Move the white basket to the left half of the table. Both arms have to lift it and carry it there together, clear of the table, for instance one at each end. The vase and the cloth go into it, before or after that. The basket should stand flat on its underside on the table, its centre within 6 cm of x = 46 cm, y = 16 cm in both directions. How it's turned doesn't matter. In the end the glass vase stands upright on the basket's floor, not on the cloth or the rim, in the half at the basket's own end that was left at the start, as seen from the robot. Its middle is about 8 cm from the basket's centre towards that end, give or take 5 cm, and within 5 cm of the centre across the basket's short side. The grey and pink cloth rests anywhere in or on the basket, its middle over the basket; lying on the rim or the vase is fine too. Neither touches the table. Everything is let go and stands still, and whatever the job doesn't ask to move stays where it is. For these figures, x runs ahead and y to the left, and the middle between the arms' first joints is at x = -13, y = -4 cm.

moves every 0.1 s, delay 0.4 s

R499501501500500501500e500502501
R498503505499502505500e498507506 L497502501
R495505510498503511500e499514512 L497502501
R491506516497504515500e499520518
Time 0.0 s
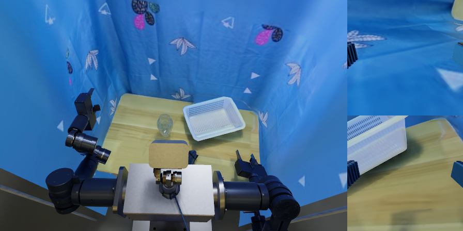C558 R596797370500539592594531487092e585760230 L392721416500537593498593463092e383758359

R486506520496504519500e499525524
R479505523495503522500e499527529
R471503525493502525500e500529535
R464499525492501527500e500529540
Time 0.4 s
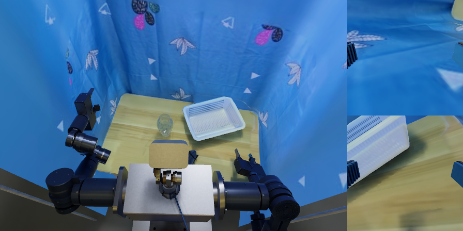C558 R594798373497541591589542484092e585763234 L392721416500537593498593463092e383758359

R458494524491499527500e500527543
R453489522491496526500e500526548
R448484518490494525500e499523551
R447480513488492522500e500519553
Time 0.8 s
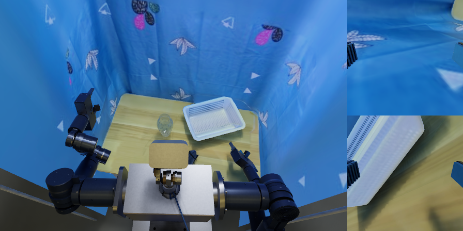C558 R583800383485546588567569475092e586775247 L392721416500537593498593463092e383758359

R449477507488490519500e500515555
R452475500488489516500e499510552
R457475495489489512500e499506549
R463477492490490509500e500503545
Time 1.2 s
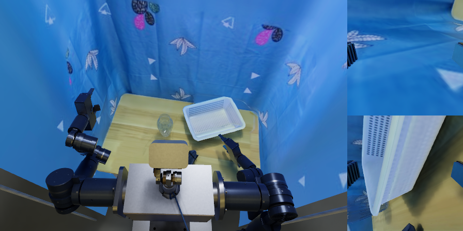C558 R562796391460548578538586466092e587785266 L392721416500537593498593463092e383758359

R471480490490490506500e500500542
R478483489492491503500e499498537
R484486490494493501500e499498528
R489490492496495500500e499498521
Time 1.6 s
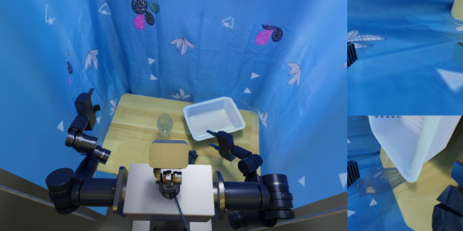C558 R542786390438550561524586454092e589789288 L392721416500537593498593463092e383758359

R494494496498497500500e498498511
R497497500e498499504
R498498501
R499498501
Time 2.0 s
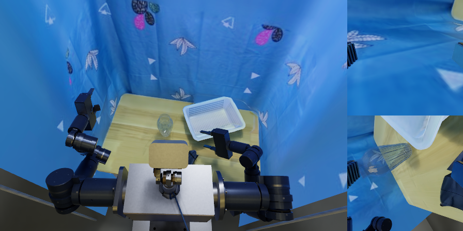C558 R534780385430554546527581447092e589789302 L392721416500537593498593463092e383758359

R499499501
R498499501
hold
hold
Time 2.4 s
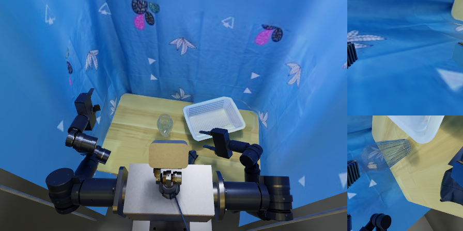C558 R533779385429554545528580447092e589788306 L392721416500537593498593463092e383758359

R493502498498498500500e499499504
R473509492493492498500e497496520
R455518483486487493500e494490539
R452526476481484485500e490482553
R463531474480485478500e488474561
R483532478482489471500e488468560
R504530487486494467500e487463555
R519523497491499467500e488464545
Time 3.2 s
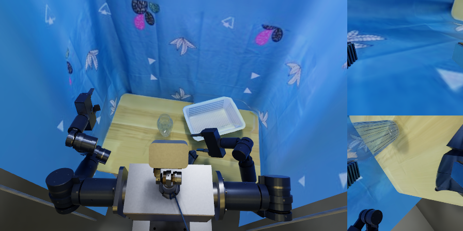C558 R519786379429566525542567439092e588785316 L392721416500537593498593463092e383758359

R524513504496502473500e491469533
R518505505499502484500e495481519
R507501503500501494500e498493507
hold
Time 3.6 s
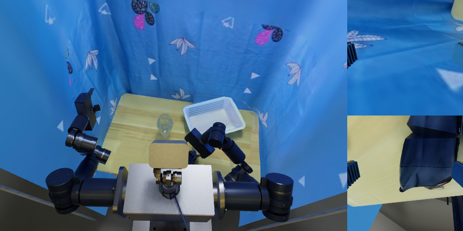C558 R515800371463593495569524432092e584772340 L392721416500537593498593463092e383758359

hold
hold
hold
R499506499
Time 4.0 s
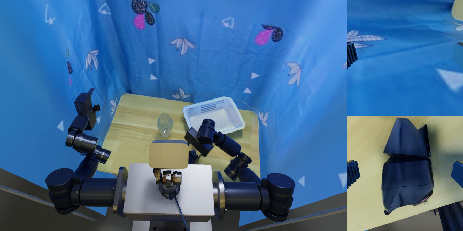C558 R521802373483598493571507430092e582765348 L392721416500537593498593463092e383758359

R498512498
R498514497
R497513497
R498512498
R499508499
R499508499
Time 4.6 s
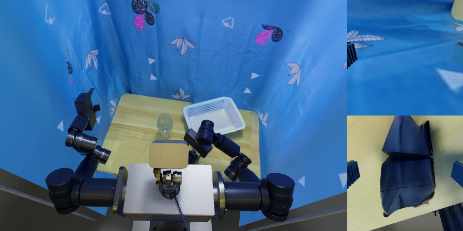C558 R520805372483598493571507430092e582766347 L392721416500537593498593463092e383758359

R498509499
R498509499
R499508500
R499507500
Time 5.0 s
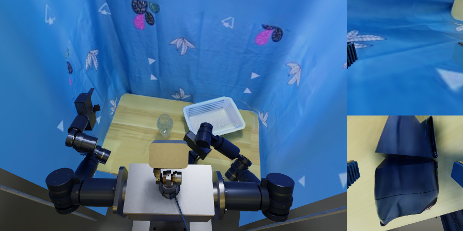C558 R519809371483598493571507430092e582768345 L392721416500537593498593463092e383758359

R499506499
R499506499
R499505500
R499504500
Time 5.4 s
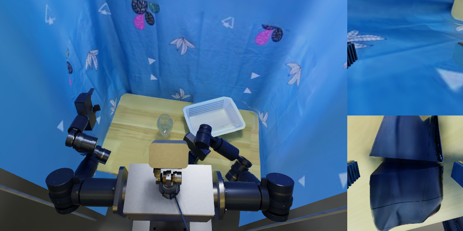C558 R518813371483598493571507430092e582769344 L392721416500537593498593463092e383758359

R499504499
R499504499
R500504500
R500504500
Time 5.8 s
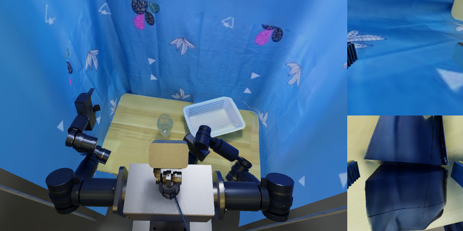C558 R518815371483598493571507430092e583769343 L392721416500537593498593463092e383758359

R499503500
R499502500
R499502499
R500503500
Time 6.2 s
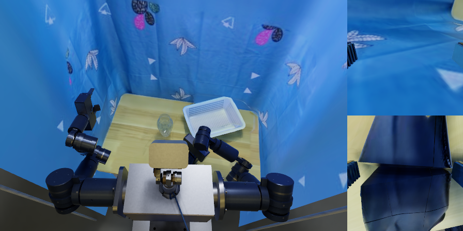C558 R518817370483598493571507430092e583770342 L392721416500537593498593463092e383758359

R500503500
R499503499
R499502500
R500502500
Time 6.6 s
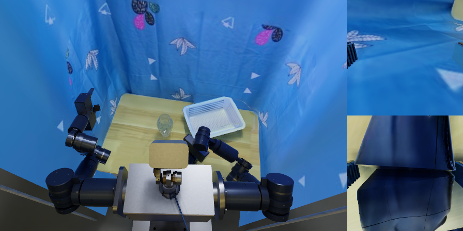C558 R517818370483598493571507430092e583770342 L392721416500537593498593463092e383758359

R500503500
R499503500
R499502500
R500501500500500500495
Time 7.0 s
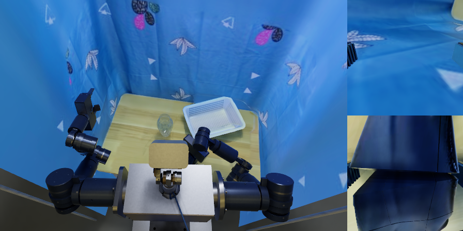C558 R517819370483598493571507430092e583771342 L392721416500537593498593463092e383758359

R500500499500500500495
R500500500500500500490
R500500500500500500490
R500500500500500500490
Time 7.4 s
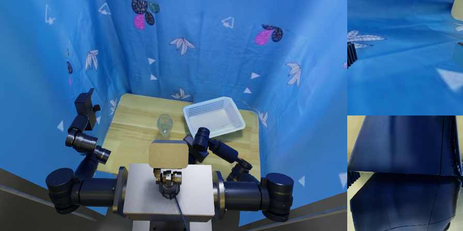C558 R517820370483598493571507430090e583771341 L392721416500537593498593463092e383758359

R500500500500500500490
R500500500500500500490
R500500500500500500490
R500500500500500500490
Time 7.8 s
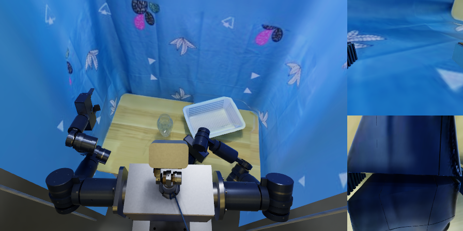C558 R517820370483598492571507430078e583771341 L392721416500537593498593463092e383758359

R500500500500500500490
R500500500500500500490
R500500500500500500495
R500500500500500500495
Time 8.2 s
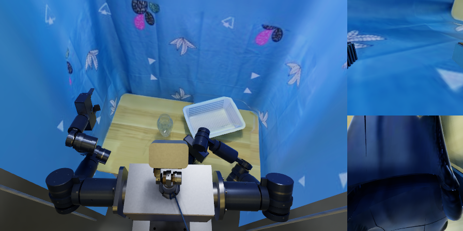C558 R517820370483598492571507430068e583771341 L392721416500537593498593463092e383758359

R500500500500500500495
R500500500500500500505
hold
hold
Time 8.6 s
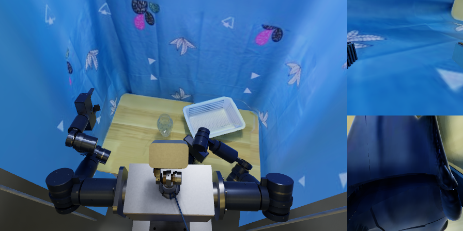C558 R517820370483598492571507430067e583771341 L392721416500537593498593463092e383758359

hold
hold
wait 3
R500500500500500500505
R500494500500500500508
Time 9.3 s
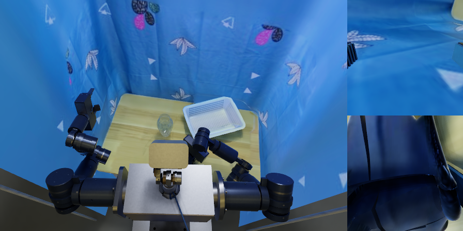C558 R517820370483598492571507430066e583771341 L392721416500537593498593463092e383758359

R500488500
R500486500
R500486500
R499486500
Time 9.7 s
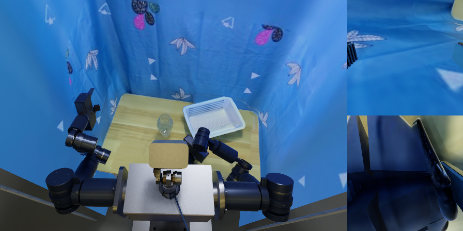C558 R517820370483598492571507430063e583771341 L392721416500537593498593463092e383758359

R499486500
R500486500
R500490500
R500496500
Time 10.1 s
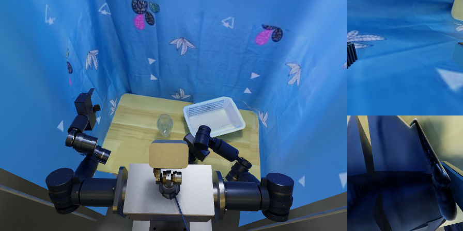C558 R518815370484598492571506430063e582769343 L392721416500537593498593463092e383758359

hold
hold
hold
hold
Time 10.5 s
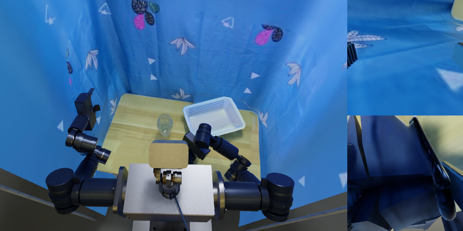C558 R518810370483598493571507430063e581768345 L392721416500537593498593463092e383758359

hold
R498477504500503501500e496491509
R495427508502506504500e488469527
R498397506504506505500e483454537
R503419502505503504500e486460528
R502467501503500501500e495483511
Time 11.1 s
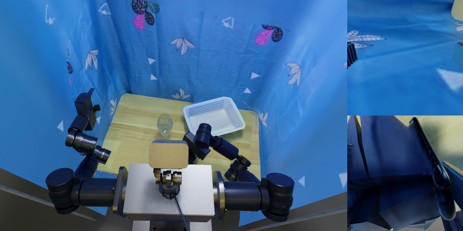C558 R518808371483598493570507429063e580766346 L392721416500537593498593463092e383758359

R500494500
R500500500
hold
hold
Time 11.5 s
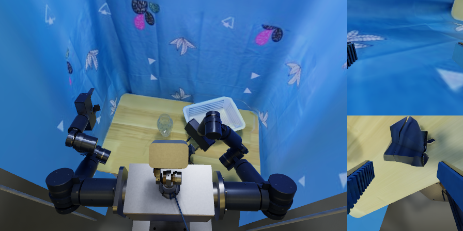C558 R517775373477597499564514424063e576752357 L392721416500537593498593463092e383758359

hold
hold
hold
hold
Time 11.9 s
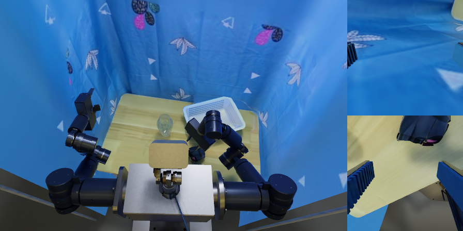C558 R518775373478597499564514424063e575751358 L392721416500537593498593463092e383758359

hold
R502506500502503497530
R504511500503506494530
R504513500503506493513
R503509500502504495500e507494505
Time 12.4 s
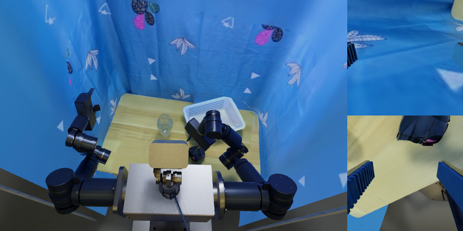C558 R518775373478597499564514424063e575752358 L392721416500537593498593463092e383758359

R503509500502504495500e509493506
R506512502503505493500
R505513501503505493500
R503509500502504495500
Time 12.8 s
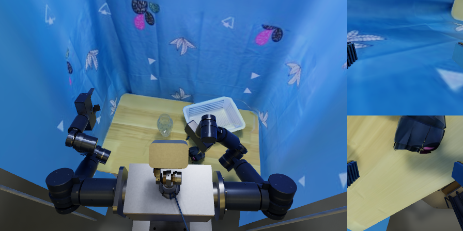C558 R519779372486599504559511420093e574752357 L392721416500537593498593463092e383758359

R503508500502504495500
R504511500503505494500e500496502
R503511500503505494500e500495503
R503509500502504495500
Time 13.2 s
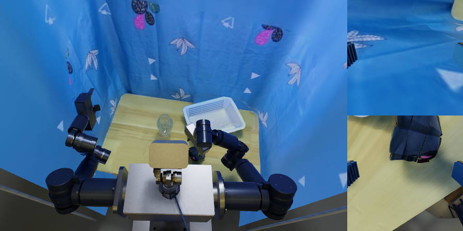C558 R521784373495600508554509417093e575751358 L392721416500537593498593463092e383758359

R503509500502504495500
R503508500502504495500
R503507500502503496500
R502507500501503497500
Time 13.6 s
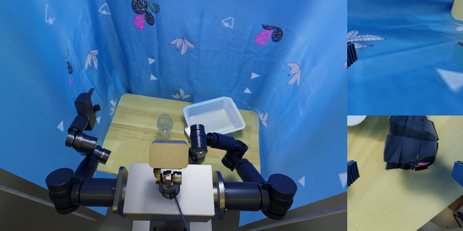C558 R522788373505599511549508413093e574750358 L392721416500537593498593463092e383758359

R502506500501503497500e499496502
R502505500501502497500e499495503
R501504500501501497500
R501504500501502498500
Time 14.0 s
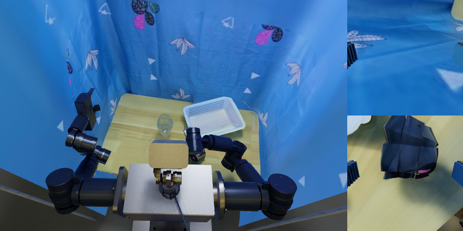C558 R524792373512598514544507411093e572750357 L392721416500537593498593463092e383758359

R501504500501502498500
R501503500501502498500
R501503500501502498500
R501503500
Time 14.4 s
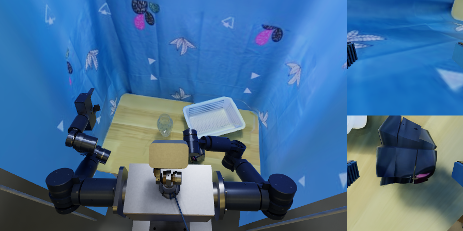C558 R524794373517597514542506409093e571749357 L392721416500537593498593463092e383758359

R501503500501501498500
R501503500e500495503
R501502500500501499500e501495503
R501502500
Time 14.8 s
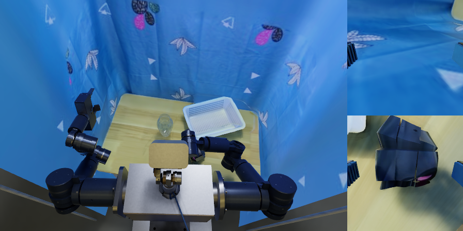C558 R525795373520597515539506408093e570749357 L392721416500537593498593463092e383758359

R500502500501501499500
R500502500501501498500
R501502500
R501502500500501499500
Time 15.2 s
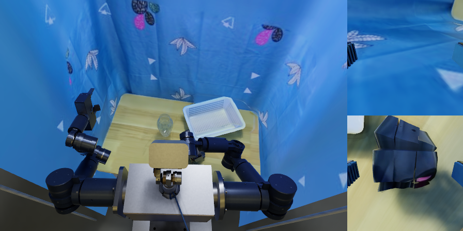C558 R525796373522596516539506408093e570749357 L392721416500537593498593463092e383758359

R501503500501502499500
R501503500501502499500
hold
hold
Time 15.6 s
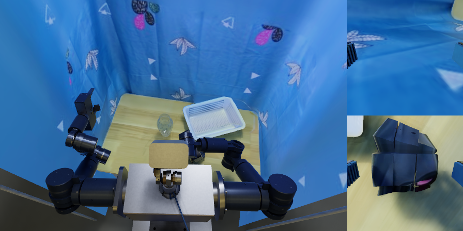C558 R526797373525596516537506407093e570749357 L392721416500537593498593463092e383758359

hold
hold
hold
R501506501
